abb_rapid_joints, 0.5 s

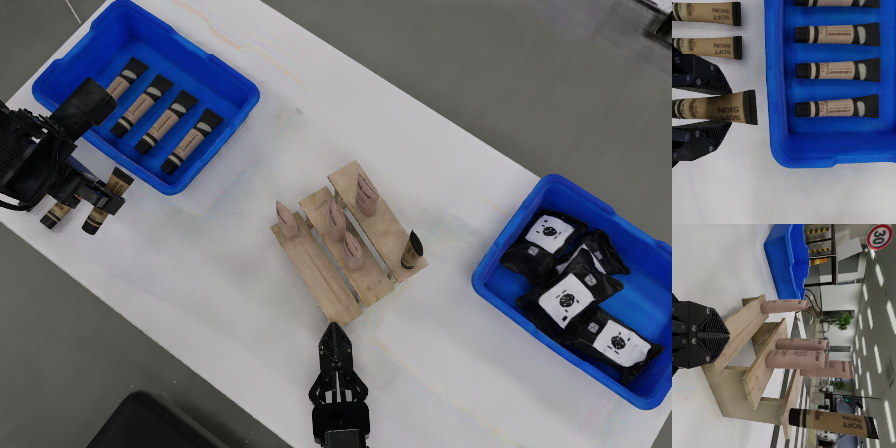R joints 16 -20 16 -98 -9 -9 21, 416 -75 57, 76 63 -19, 64 -77 0, 0. L joints -25 66 -28 -104 129 68 61, 379 327 90, 17 -5 -98, -7 -100 4, 28. Camera 309 -149 1027, 24 17 -96, 58 -81 0
T_ROB_R: MoveAbsJ [16.4,-20.5,15.9,-97.8,-9.5,-8.8,20.9], vmax, fine, tool0;
T_ROB_R: g_MoveTo 0.0;
T_ROB_L: MoveAbsJ [-25.4,65.7,-28.1,-103.5,128.9,67.6,61.2], vmax, fine, tool0;
T_ROB_L: g_MoveTo 28.4;

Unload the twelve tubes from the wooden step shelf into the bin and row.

T_ROB_R: MoveAbsJ [16.5,-20.5,16.0,-97.5,-9.3,-8.0,20.8], vmax, fine, tool0;
T_ROB_L: MoveAbsJ [-25.0,62.3,-32.3,-93.1,123.2,70.4,58.6], vmax, fine, tool0;
T_ROB_L: g_MoveTo 23.7;
